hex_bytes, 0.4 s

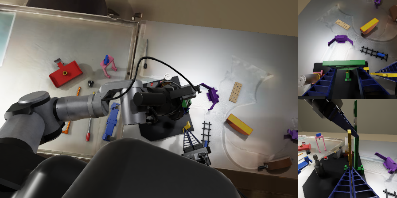R 143 857 94, -28 7 96, 96 1 28, 5. L 137 799 189, 69 71 17, 24 1 -97, 44. Camera 973, 0 97 25, 100 0 0

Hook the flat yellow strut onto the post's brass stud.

6467EA8747958F67F1FFF800800800800800800FFF
